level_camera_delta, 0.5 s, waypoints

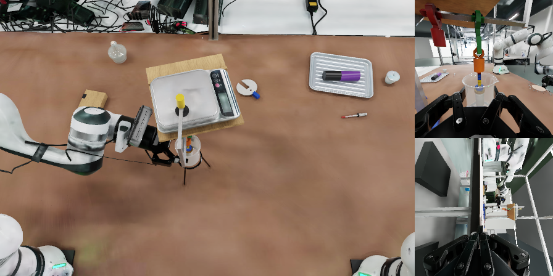R 110 1020 -236, -37 0 93, 0 -100 0, 2. L -62 825 340, 96 13 -26, -26 0 -97, 68. Camera 1023, -1 91 42, 100 1 0

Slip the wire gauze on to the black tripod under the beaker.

R500489500500500500498 L500500500500500500459
